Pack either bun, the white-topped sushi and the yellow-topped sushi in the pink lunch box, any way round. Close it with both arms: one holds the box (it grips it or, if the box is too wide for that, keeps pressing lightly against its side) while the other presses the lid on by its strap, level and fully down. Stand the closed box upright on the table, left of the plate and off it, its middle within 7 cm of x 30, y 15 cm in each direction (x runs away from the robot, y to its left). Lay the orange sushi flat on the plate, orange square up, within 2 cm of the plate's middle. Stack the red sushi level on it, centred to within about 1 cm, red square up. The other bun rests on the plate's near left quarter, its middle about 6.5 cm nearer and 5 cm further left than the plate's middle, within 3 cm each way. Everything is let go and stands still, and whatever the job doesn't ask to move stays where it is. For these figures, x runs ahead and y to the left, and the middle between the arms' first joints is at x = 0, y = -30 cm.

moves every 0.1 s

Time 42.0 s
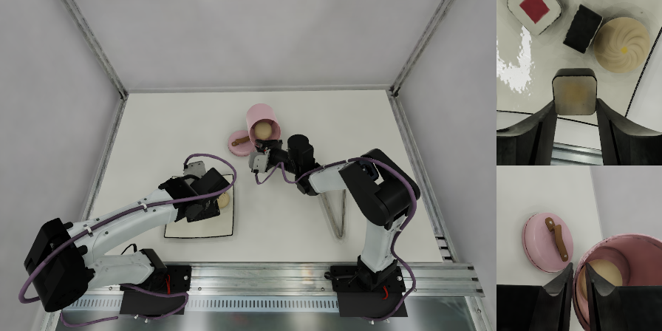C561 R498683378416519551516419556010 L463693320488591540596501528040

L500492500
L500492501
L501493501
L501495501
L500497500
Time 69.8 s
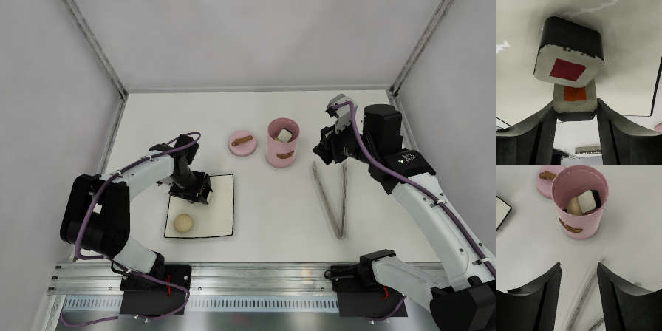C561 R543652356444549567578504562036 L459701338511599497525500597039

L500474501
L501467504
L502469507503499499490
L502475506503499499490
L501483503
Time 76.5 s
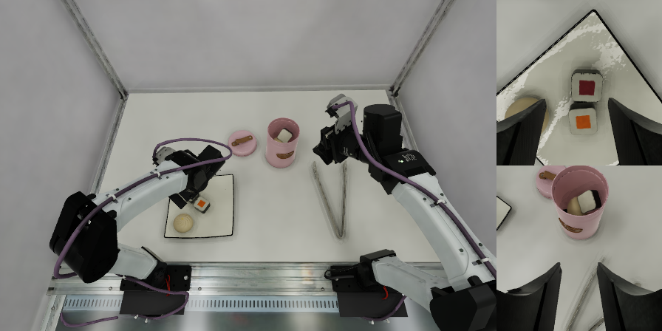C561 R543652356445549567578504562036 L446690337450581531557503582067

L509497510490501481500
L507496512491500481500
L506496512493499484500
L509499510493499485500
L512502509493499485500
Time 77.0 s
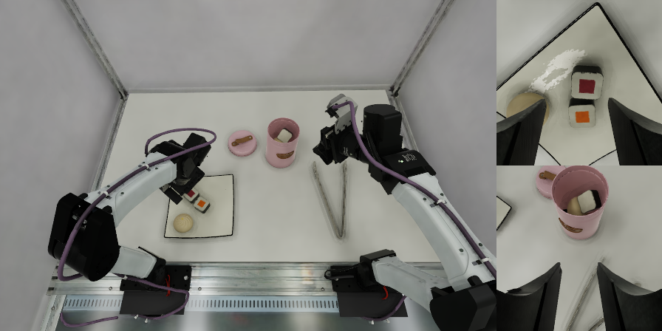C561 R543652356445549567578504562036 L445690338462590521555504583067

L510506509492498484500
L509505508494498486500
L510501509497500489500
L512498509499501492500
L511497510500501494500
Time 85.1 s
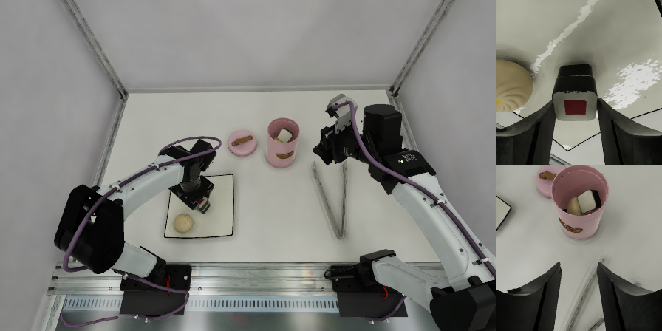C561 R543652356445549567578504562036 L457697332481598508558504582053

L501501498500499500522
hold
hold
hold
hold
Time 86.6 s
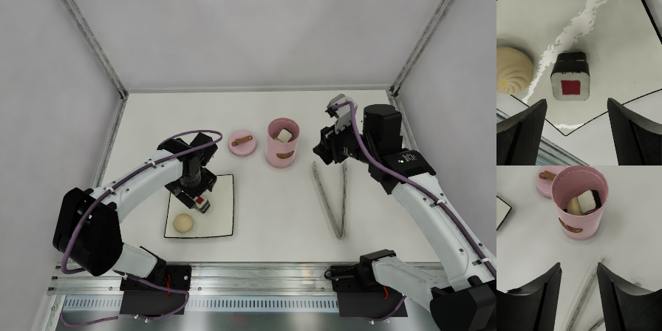C561 R543652356445549567578504562036 L460688334482598511559502581065

L530456531512514507500
L528466532511513509500
L522474531510513511500
L511481523507509509500
L512479525509510509500
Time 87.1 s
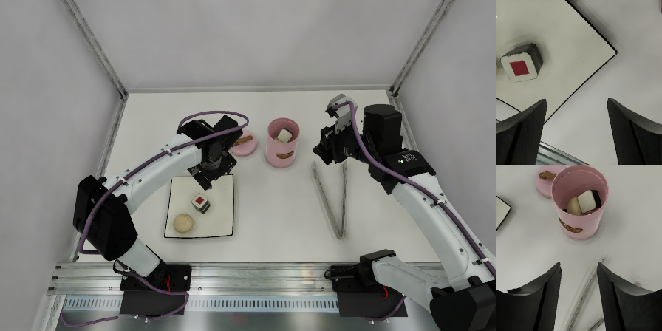C561 R543652356445549567578504562036 L472678343480595526570496571065

L514476527510511509500
L521471533512513510500
L517477528510511508500
L515477527510511508470
L515477528510511509470
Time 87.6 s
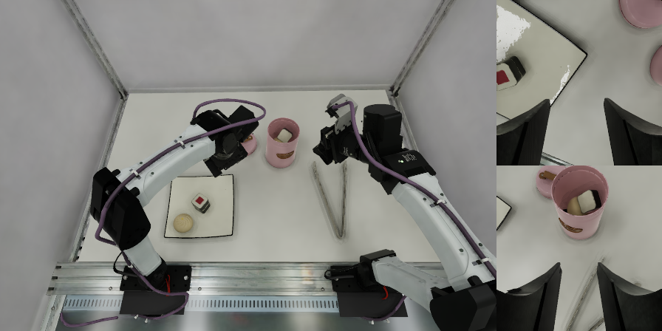C561 R543652356445549567578504562036 L480671351478590537578494562047

L522471534513513510478
L518476528511511508500
L516477527511511509500
L515476529511511509500
L522470536513513509500
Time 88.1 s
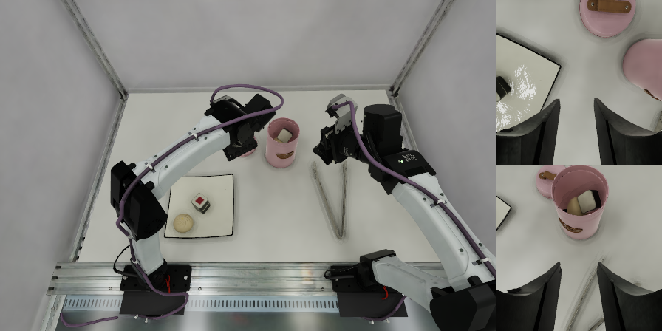C561 R543652356445549567578504562036 L489664359478584549586493550036

L517476529511511508500
L518480528511511509500
L519483530512512510500
L526481537514513509500
L531486540515514509500
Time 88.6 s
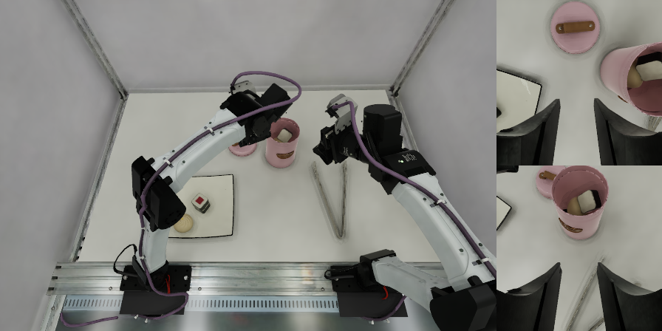C561 R543652356445549567578504562036 L498660368480577560593495537036

L531489540515514509500
L528491539515513508500
L524490535514511506500
L520491531514509504500
L517490527513508503500
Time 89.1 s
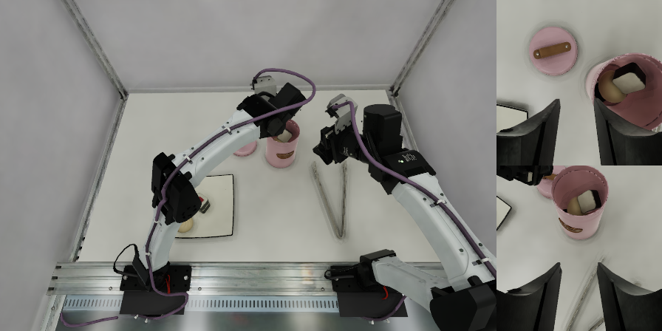C561 R543652356445549567578504562036 L507663377484570569597500523036

L515491524513506502500
L512495521511505503500
L510500518509504504500
L509502516508504504500
L508503515507504504500
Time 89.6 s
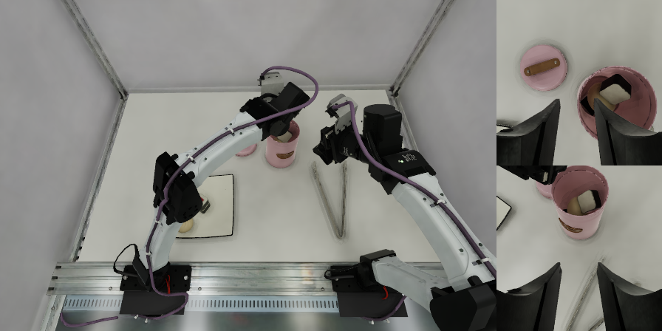C561 R543652356445549567578504562036 L510662381488564576599500516036

L508504515507504503500
L507502514506503503500
L505500512506501502500
L503498510505500502500
L502497509505500501500
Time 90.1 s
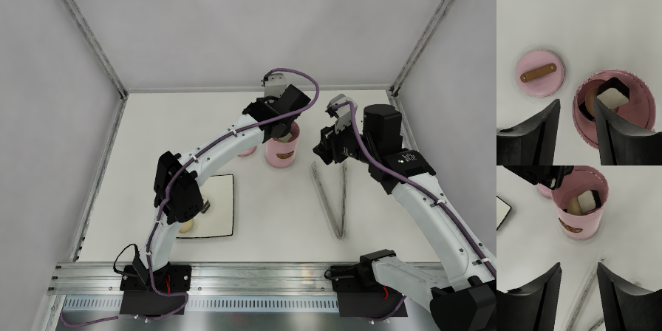C561 R543652356445549567578504562036 L512664382489562577599501513036

L501498508504500501500
L501498508504500501500
L501498507503500501500
L500499505
L500501503
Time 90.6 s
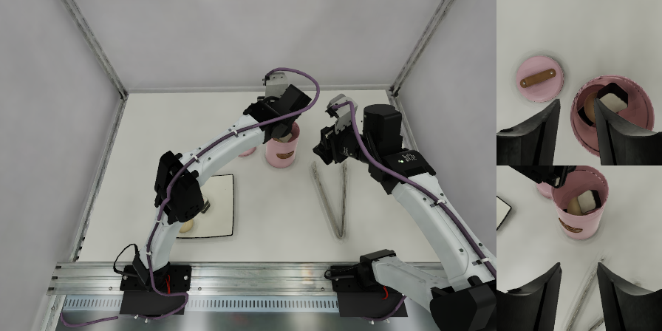C561 R543652356445549567578504562036 L512663384489560579599502513036

hold
L499498501
L499498500
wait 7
L498505499
L496511498
L496521498
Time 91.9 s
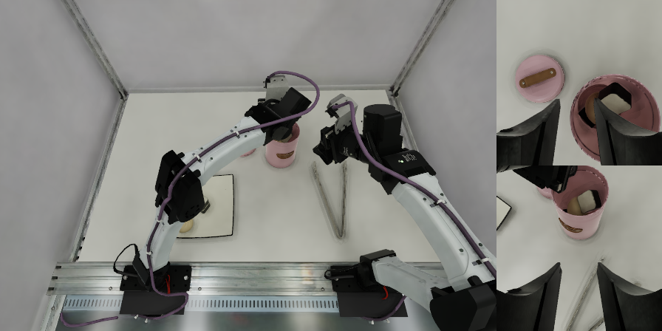C561 R543652356445549567578504562036 L512668384487561578599504513036

L496522498
L500512500503500497500
L502503502505500495500
L503491503506500494500
L501488501505500495500
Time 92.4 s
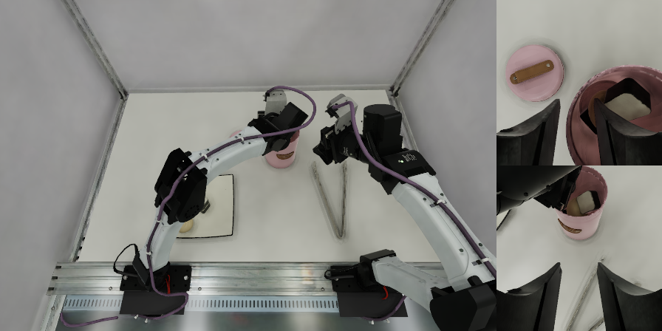C561 R543652356445549567578504562036 L512679383487561578599505513036

L499485500503500496500
L498484499503500497500
L497485499502500498500
L498485498
L498485499502500498464
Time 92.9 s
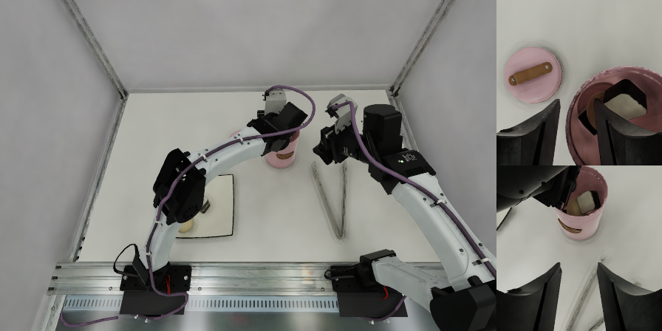C561 R543652356445549567578504562036 L512677384488560579599503513030

L498489499501500499464
L498495499501500500476
L499501500500500500492
L500500501500500500492
L501499501500500499492
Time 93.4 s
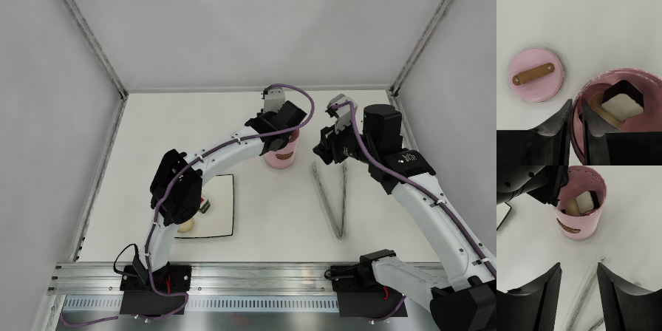C561 R543652356445549567578504562036 L511675383488560579599503513009

L501494501
L501489501
L501479501
L501468501
L502465502
L504466504502500498492
L503480503
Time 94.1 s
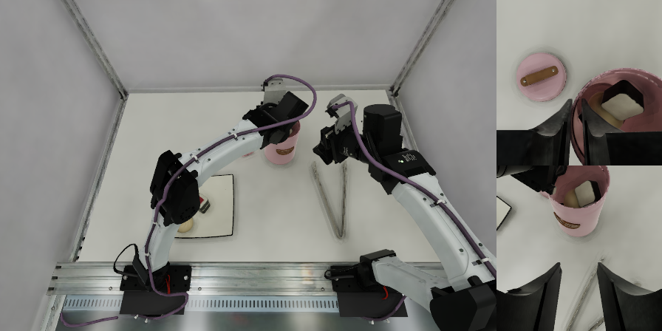C561 R543652356445549567578504562036 L511667383488560579599503513009

L502490502
L503495502
L504495503
L505495504
L505495505502500497492
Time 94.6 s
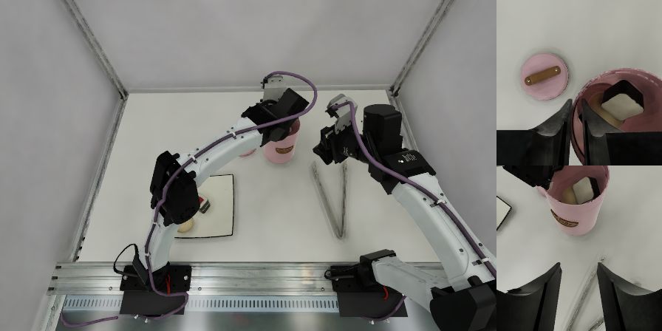C561 R543652356445549567578504562036 L510664383488560579599503512009

L505500504
L504503502
L503504502
L503503502
L503504502
L502504502
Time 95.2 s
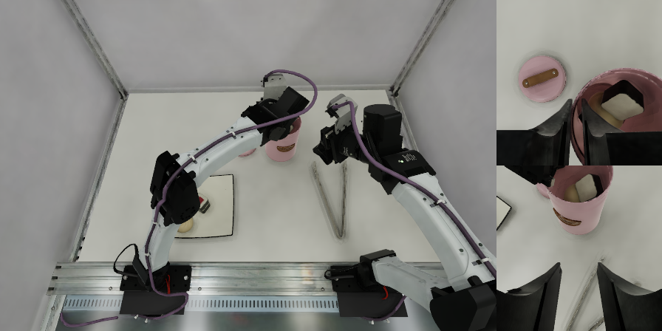C561 R543652356445549567578504562036 L511664383489559580599502513009

L501504501
L501503500
hold
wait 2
L494497495
L488493491
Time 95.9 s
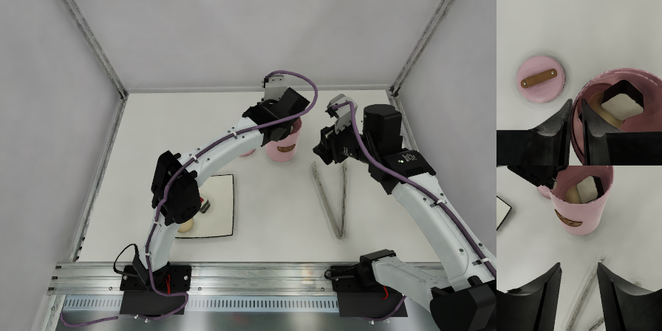C561 R543652356445549567578504562036 L511665384489559580599502512009

L477486484
L465477478
L460463475
L456454476504499497492
L455456477504499497492
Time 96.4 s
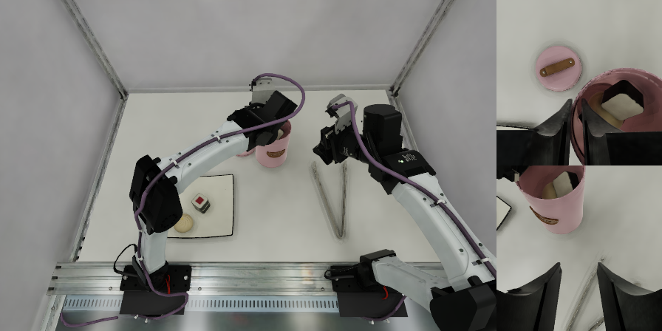C561 R543652356445549567578504562036 L501660376488560579599502513009

L454467476
L453478477
L452484477
L454486478
L453487479
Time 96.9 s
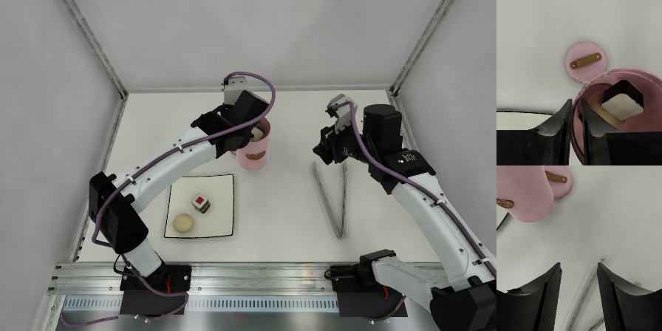C561 R543652356445549567578504562036 L485653369488560579599502514009

L453489479
L453492480
L453496482
L454499484
L455503484
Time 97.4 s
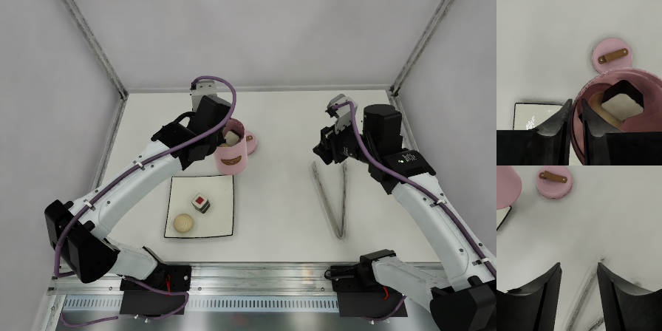C561 R543652356445549567578504562036 L467651363487560579599501516009

L455505485500503501492
L456506486500504500492
L456508487500504500492
L470507490500504500492
L472507491501505500492
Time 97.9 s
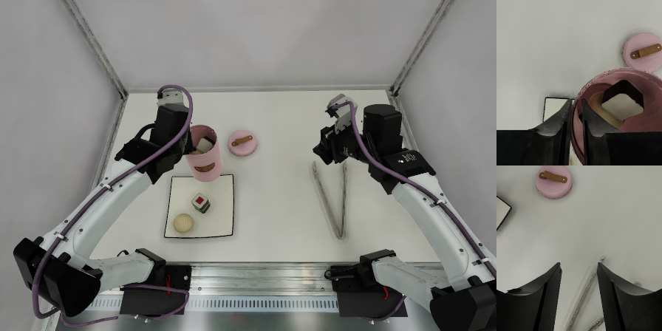C561 R543652356445549567578504562036 L449652358485560579598502517009

L472508491501505500492
L464512489500505500492
L470508490500504500492
L473506491501505500492
L475507492501506500492
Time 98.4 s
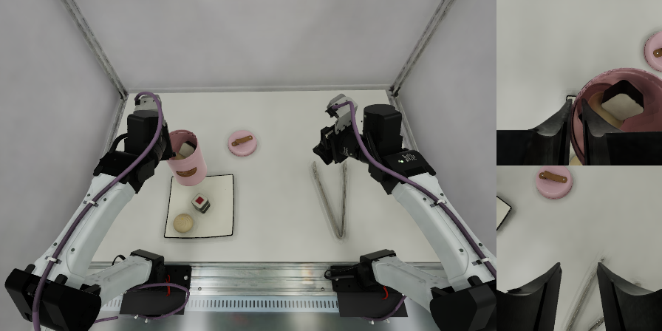C561 R543652356445549567578504562036 L436654355485560579598502518009

L467512490501506499492
L473510491500505500492
L475509491501506500492
L476508492501508500492
L470512491501508499492
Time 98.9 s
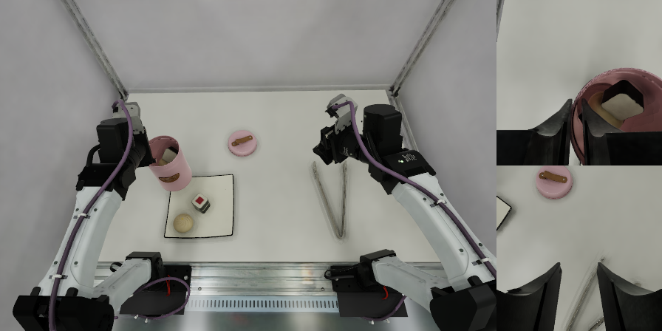C561 R543652356445549567578504562036 L422657351484561578598501519009

L475510492501506500492
L479509493502508500492
L480509494502510499492
L471511492502509499492
L477509493502507500492
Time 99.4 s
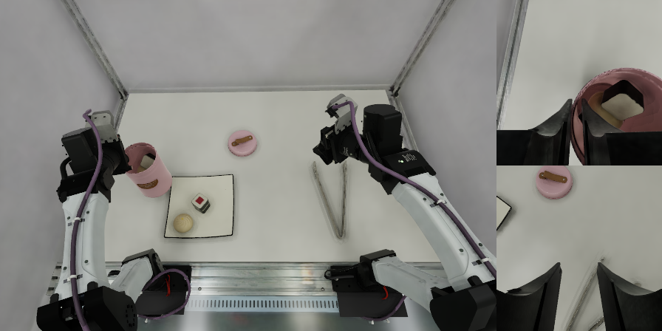C561 R543652356445549567578504562036 L406660347481561577597502522009

L481510495502509500492
L481511496501511499492
L472514495501510498492
L478514496500508498492
L485514498502510499492
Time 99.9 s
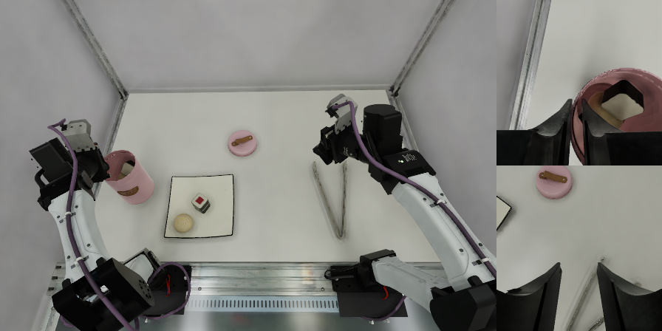C561 R543652356445549567578504562036 L392663343481562576597502522009

L491512500503511499492
L490512500503510498492
L492520499502507498492
L503523501502508498492
L510522503502508498492
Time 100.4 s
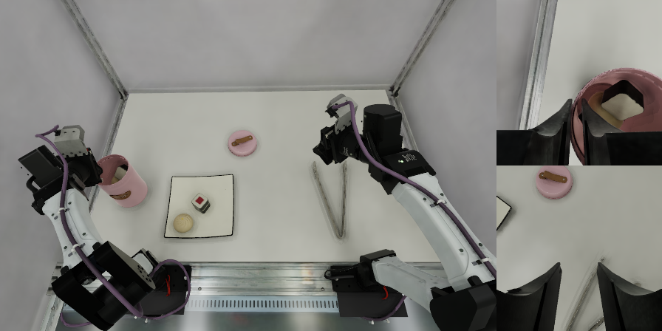C561 R543652356445549567578504562036 L387667342484561577598502519009

L511519503502507497492
L509515503502506498492
L509515503502506498492
L510517502502505497492
L510518501501505497492
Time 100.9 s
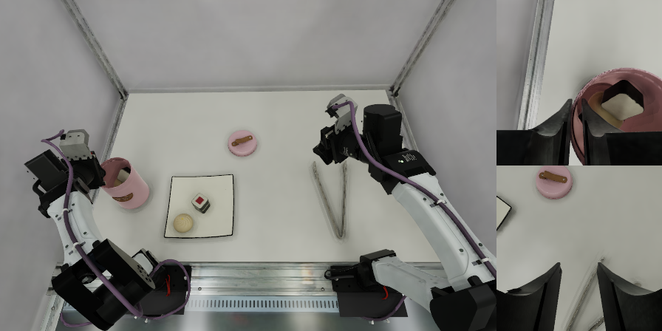C561 R543652356445549567578504562036 L387671343484560578598503518009

L510516501501505496492
L510512502501505496492
L510509502502505497492
L510508501502505497492
L511509500501505496492
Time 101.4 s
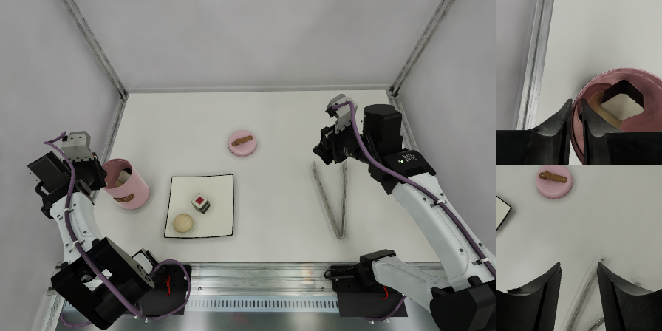C561 R543652356445549567578504562036 L386673343484560578598503518009

L511508500501505496528
L510507500501505497528
L507504500501503498525
L504505498
L502505497
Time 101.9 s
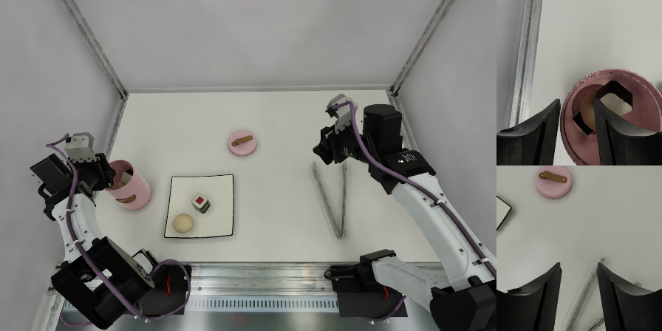C561 R543652356445549567578504562036 L389674344489558580599500513035

L500503497
L500502497
L500502497
L500502497
L500502497
L499502498
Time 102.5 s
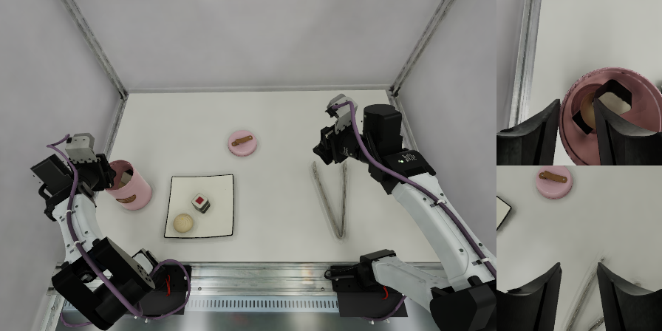C561 R543652356445549567578504562036 L389674344490558580599500513035

L499502498
L499502498
L499501499
hold
hold
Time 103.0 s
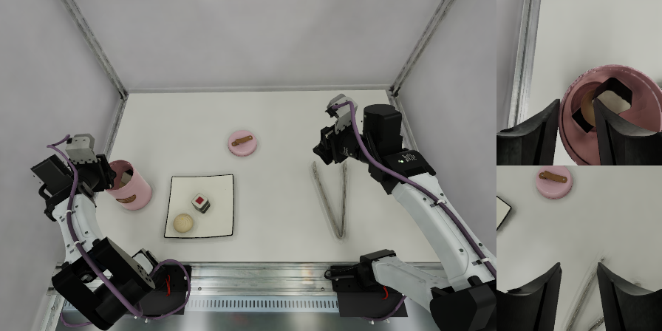C561 R543652356445549567578504562036 L389675343489559580599500513035

hold
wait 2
L500491501
L500483501
L500470501
L498454503
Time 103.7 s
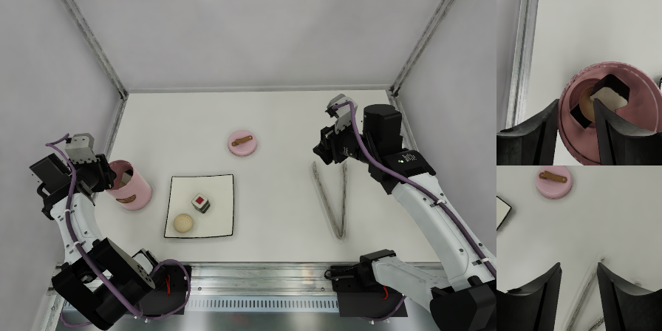C561 R543652356445549567578504562036 L390674342490561578599499514035

L504449507501503502500
L512453508500505502500
L527471512497508502500
L540485516495512502500
L546494519493514502500
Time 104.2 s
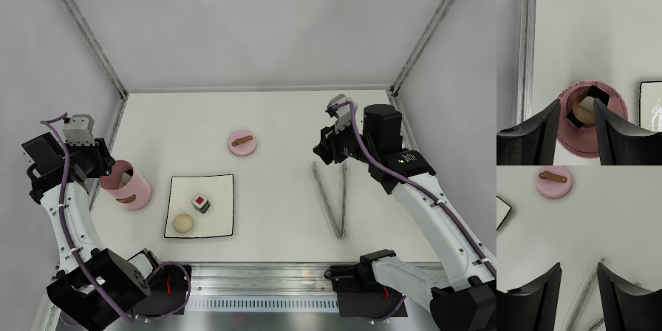C561 R543652356445549567578504562036 L396660347495562578600503504035

L533494514495509501500
L528492516496508502500
L530494518496508502500
L538495522496510503500
L531494519497508502500
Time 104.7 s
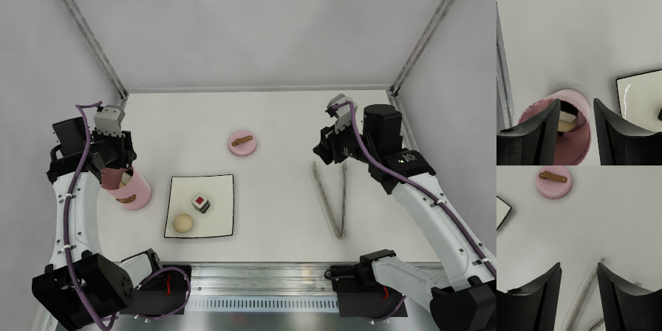C561 R543652356445549567578504562036 L410661352506568573599506487035

L529496518497507502500
L529498519497507502500
L537500523496510502500
L531499519498508501500
L529501520498507502500
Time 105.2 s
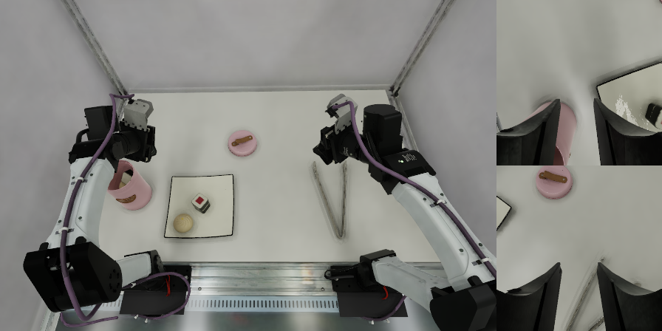C561 R543652356445549567578504562036 L422664357513573567596507474035

L530502520498508502500
L538504525498511502500
L532501522499509501500
L530501522499508502500
L532500524500509502500
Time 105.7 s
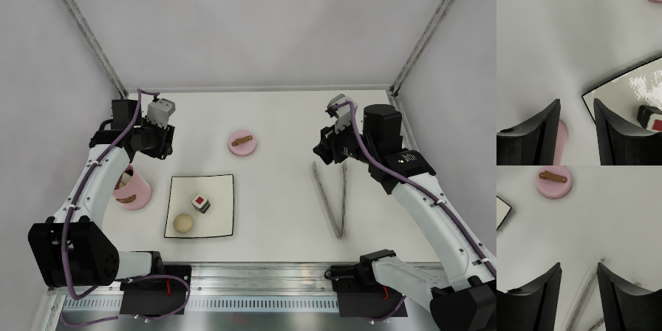C561 R543652356445549567578504562036 L432669361518578560592507463035

L540501528500511502500
L533502523500509502500
L533503522500509502500
L534502524500510502500
L541502528500513502500
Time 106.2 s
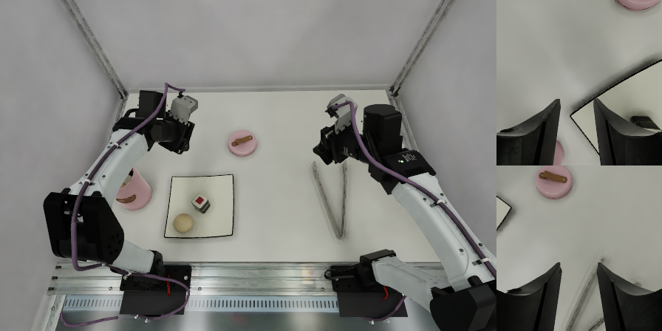C561 R543652356445549567578504562036 L445673369524581553586507450035

L534502523500511502500
L534506520499511502500
L535506519498512502500
L543506523498514503500
L536506518498512502500
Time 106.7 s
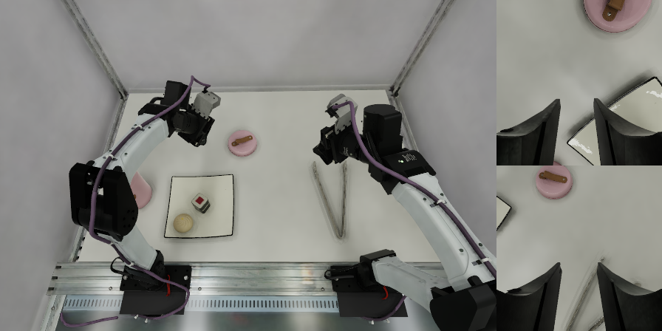C561 R543652356445549567578504562036 L457677377529584546578507438035

L536509515497512502500
L536509514496513502500
L543508520496515502500
L539508515497513502500
L539511510495513502500
